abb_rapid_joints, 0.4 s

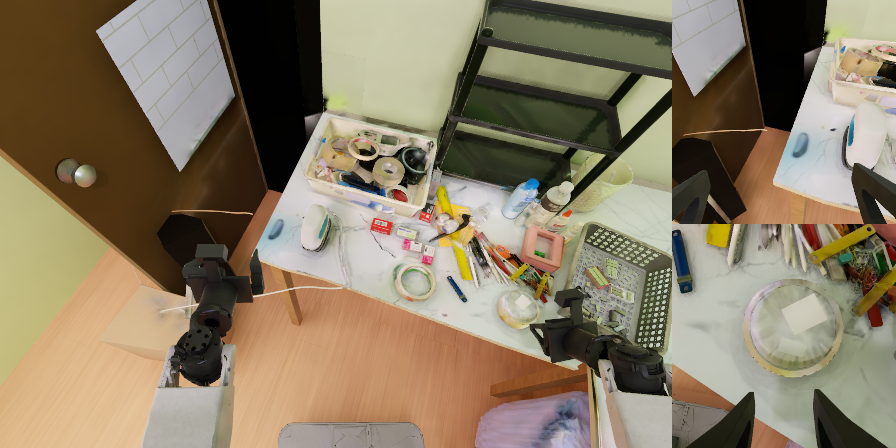R joints 33 -16 -20 114 2 -47 31, 357 -405 88, 56 10 -82, 18 -98 -1, 35. L joints -30 4 4 -127 3 26 0, 455 258 248, 94 2 -33, 1 -100 -3, 89. Torso joints -170. Base. Camera 162 60 835, 53 -1 -85, 0 -100 1
T_ROB_R: MoveAbsJ [32.7,-15.9,-19.5,113.5,1.8,-46.6,31.3], vmax, fine, tool0;
T_ROB_R: g_MoveTo 35.4;
T_ROB_L: MoveAbsJ [-29.9,4.0,3.6,-126.5,3.2,26.1,0.1], vmax, fine, tool0;
T_ROB_L: g_MoveTo 89.3;
Set_torso [-170.0];
Set_base [0.0,0.0,0.0];

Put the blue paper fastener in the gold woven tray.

T_ROB_R: MoveAbsJ [28.6,-17.4,-13.3,112.3,3.8,-47.2,31.2], vmax, fine, tool0;
T_ROB_R: g_MoveTo 36.1;
T_ROB_L: g_MoveTo 89.2;
